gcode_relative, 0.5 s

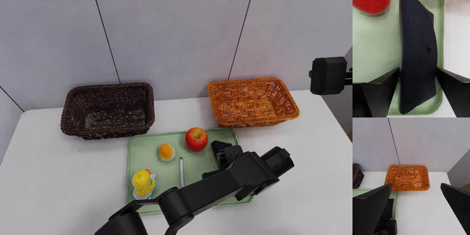R 354 -332 365, 76 0 -64, -1 -100 0, 85. L 280 -169 33, 42 -8 -91, 8 -99 13, 60. Camera 54 25 667, 59 -6 -80, -11 -99 0

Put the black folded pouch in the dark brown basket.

T2 G91 G1 X-0.5 Y-0.8 Z29.9 A-2.3 B-1.1 C-0.2 S52.0
